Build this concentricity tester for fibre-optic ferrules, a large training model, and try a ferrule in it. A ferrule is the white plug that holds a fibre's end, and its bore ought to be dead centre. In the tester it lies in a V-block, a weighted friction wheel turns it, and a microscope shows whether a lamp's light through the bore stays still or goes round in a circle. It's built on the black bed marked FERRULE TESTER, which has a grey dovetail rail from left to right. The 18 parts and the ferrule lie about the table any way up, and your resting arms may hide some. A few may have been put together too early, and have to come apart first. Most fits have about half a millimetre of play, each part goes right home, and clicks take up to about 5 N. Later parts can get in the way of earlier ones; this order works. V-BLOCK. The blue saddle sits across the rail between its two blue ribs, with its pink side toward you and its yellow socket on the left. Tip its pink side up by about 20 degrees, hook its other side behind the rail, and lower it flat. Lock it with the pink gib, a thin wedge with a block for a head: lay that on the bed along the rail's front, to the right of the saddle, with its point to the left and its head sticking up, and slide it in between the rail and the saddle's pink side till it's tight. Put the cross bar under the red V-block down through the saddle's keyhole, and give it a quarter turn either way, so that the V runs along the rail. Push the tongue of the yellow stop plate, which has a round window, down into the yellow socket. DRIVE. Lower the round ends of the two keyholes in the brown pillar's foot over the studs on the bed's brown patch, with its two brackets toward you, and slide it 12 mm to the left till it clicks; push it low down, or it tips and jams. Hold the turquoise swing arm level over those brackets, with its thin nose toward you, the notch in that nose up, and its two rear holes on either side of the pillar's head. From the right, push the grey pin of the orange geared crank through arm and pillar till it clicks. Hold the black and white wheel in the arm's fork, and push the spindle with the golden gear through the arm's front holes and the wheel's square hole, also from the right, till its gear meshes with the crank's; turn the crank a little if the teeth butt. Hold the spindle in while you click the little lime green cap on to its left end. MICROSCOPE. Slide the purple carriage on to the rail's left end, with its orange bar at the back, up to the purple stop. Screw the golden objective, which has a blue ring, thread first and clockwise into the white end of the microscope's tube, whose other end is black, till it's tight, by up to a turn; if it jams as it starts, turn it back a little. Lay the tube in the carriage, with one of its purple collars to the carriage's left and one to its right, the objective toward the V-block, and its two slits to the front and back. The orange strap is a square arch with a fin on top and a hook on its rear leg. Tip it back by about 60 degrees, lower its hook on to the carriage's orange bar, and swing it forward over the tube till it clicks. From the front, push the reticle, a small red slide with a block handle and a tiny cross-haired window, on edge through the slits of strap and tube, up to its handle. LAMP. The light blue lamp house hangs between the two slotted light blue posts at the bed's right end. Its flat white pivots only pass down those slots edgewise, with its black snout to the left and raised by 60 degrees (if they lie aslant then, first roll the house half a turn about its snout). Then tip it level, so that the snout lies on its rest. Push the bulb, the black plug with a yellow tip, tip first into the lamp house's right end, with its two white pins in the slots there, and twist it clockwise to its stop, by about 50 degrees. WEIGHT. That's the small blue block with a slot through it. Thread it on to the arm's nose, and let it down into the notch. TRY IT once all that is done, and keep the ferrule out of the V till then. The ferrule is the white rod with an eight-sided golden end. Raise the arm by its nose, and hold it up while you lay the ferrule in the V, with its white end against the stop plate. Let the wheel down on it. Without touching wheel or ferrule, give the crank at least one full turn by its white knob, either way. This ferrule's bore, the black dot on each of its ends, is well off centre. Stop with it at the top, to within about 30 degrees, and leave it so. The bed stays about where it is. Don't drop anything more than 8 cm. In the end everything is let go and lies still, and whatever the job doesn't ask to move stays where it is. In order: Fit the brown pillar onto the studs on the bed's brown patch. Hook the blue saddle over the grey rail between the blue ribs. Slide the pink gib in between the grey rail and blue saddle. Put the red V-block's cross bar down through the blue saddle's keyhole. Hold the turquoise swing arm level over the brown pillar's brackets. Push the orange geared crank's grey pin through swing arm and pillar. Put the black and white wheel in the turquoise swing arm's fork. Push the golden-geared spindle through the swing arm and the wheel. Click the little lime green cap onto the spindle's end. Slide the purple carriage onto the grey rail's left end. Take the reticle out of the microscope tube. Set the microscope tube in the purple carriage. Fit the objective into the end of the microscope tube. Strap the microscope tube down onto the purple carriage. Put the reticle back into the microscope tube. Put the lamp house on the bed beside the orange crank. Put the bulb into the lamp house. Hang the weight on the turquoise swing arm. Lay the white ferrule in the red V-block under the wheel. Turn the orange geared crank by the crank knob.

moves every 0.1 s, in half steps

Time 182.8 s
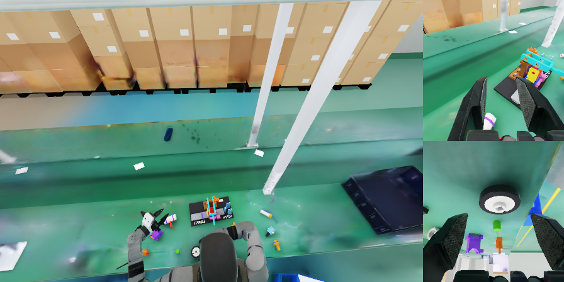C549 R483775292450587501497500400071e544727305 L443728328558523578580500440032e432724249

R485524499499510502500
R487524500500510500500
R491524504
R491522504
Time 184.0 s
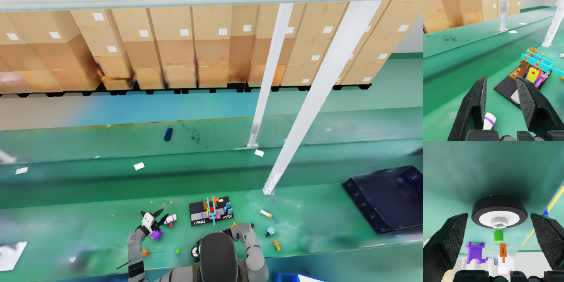C549 R478783292450587503492499400071e539729304 L443728328558523578580500440032e432724249

R497508501500500500460e492488507
R500506500500500500460
R502506496498500499460
R504506497499498497460
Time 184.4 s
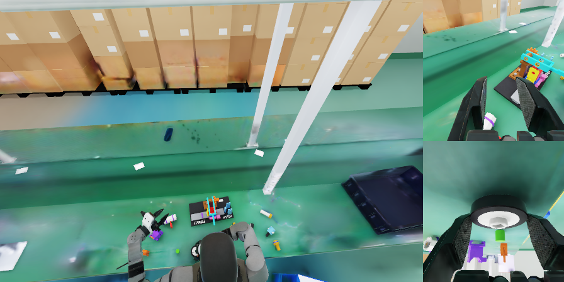C549 R477783292449586504492500400058e539727305 L443728328558523578580500440032e432724249

R505506498499498497460
R505504498
R505504498
R505504498
R505504498
R504504497
R504504497
R504504497
R505504498
R505504498
R503494499 L519478508502506508494
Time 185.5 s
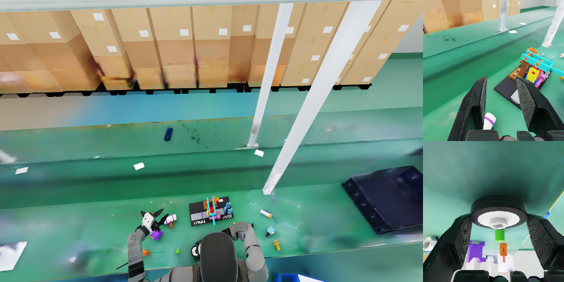C549 R477783292449586504493500400058e539727305 L443727328558523578580500440031e432724249

R501482498501500498490 L537456515508514515494
R500474500 L547444518512516520500
R494450508502504505490 L560438519514520521500
R493434512498506508490 L572438518515524524500
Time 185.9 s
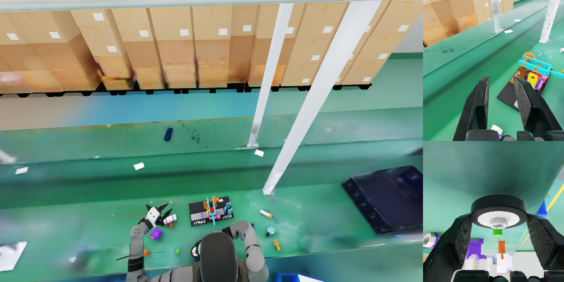C549 R478779292450586503493499400058e539725306 L451717331562526574573516433027e430719254

R495420522493510512490 L573442516517524523500
R494416528489514517490 L564456512516520517500
R493414535487518520490 L557466512513516514500
R489414537483516523490e534458516 L557464512516518513500
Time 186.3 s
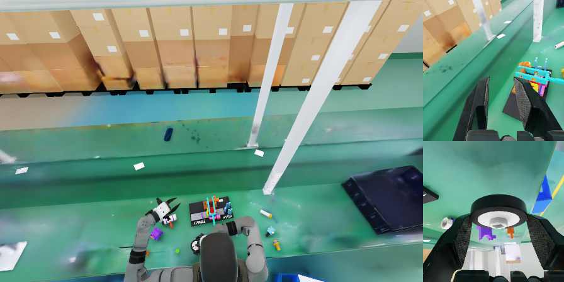C549 R478766297444583503485493401058e544720309 L462708334568527569561533428027e428713260

R486412538481516526490e535456514 L560466512517520514500
R486418535482514525490 L555470511517518511500
R486420534480514528490 L560472512517520511500
R489418542478512532490 L564470512518520512500
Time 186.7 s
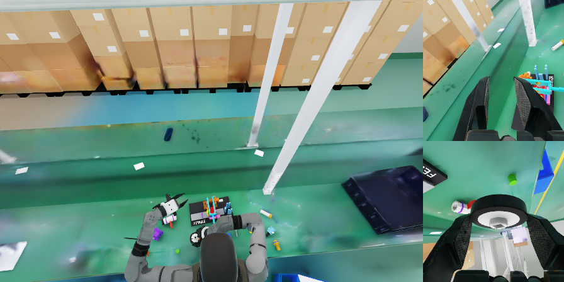C549 R477754303434575499479479405058e550714311 L473701336574524563548546426027e428710266

R492432541485512528490 L553480511514516512500
R495432543484512530490 L553486511515516515500
R501430548480512533490 L561482510517520516500
R502442547486512526490 L551486507514518512500
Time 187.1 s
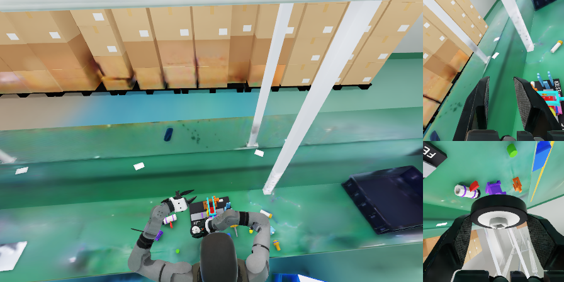C549 R478745310423564496477465409058e557712310 L484695336579523557535559427027e430707274

R508442548487510529490 L550494504510518515500
R517440552485510533490 L555490503514518517500
R519448553489510528490 L548486503513516514500
R526452553492510528490 L542494502512514516500
